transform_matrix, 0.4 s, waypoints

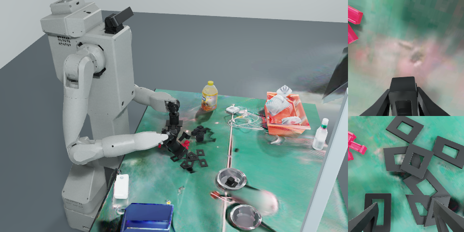R 475 -62 56, 32 45 -84, 82 -57 0, 65. L 363 130 25, 3 -5 -100, -97 -25 -2, 31. Camera 905 -1469 1324, -27 78 -56, 95 32 0
right matrix: 0.477 0.820 0.318 0.475 0.686 -0.573 0.448 -0.062 0.549 0.005 -0.836 0.056; gripper: 0.065
left matrix: 0.252 -0.967 0.029 0.363 -0.966 -0.254 -0.050 0.130 0.056 -0.016 -0.998 0.025; gripper: 0.031

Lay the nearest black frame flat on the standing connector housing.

right matrix: 0.480 0.814 0.327 0.426 0.667 -0.581 0.466 -0.049 0.570 -0.005 -0.822 0.048; gripper: 0.066
left matrix: 0.254 -0.967 0.029 0.363 -0.966 -0.255 -0.047 0.130 0.053 -0.016 -0.998 0.025; gripper: 0.022
